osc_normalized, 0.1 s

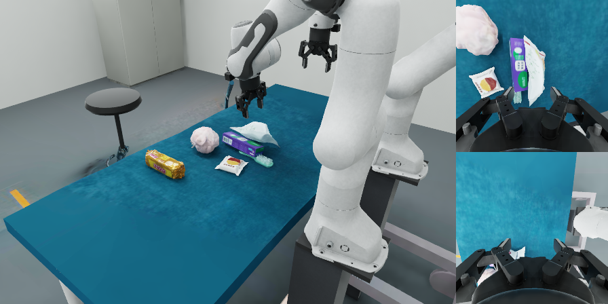R 320 -250 305, -2 -1 -100, -100 0 2, 85. L 445 -9 179, -3 -20 -98, -15 -97 20, 72. Camera -198 980 712, 52 -68 -52, -79 -61 0

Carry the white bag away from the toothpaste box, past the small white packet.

[0.000, 0.000, 0.000, 0.000, 0.000, 0.000, -1.00, 0.005, -0.014, -0.009, -0.002, 0.005, 0.022, -0.69]
